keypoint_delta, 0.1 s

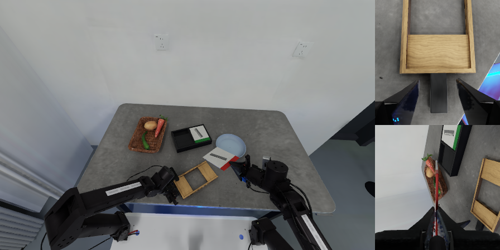R 209 596 319, -60 40 70, 22 92 -34, 3. L -42 802 284, 42 87 26, 53 0 -85, 49. Camera 851, 2 74 67, 100 -3 0

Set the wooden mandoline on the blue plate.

R500500500501504498499496501 L503527501504499498499499506
